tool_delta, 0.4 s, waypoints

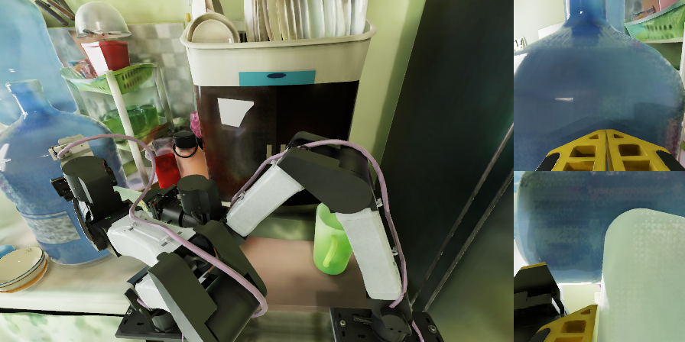R -283 343 443, -90 0 43, 0 100 0, 9. L -420 244 466, -66 -21 72, 74 -1 68, 0. Camera 559, -2 52 86, 100 3 0

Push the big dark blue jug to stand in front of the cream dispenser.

R502500506500500500491 L501500505500500500500
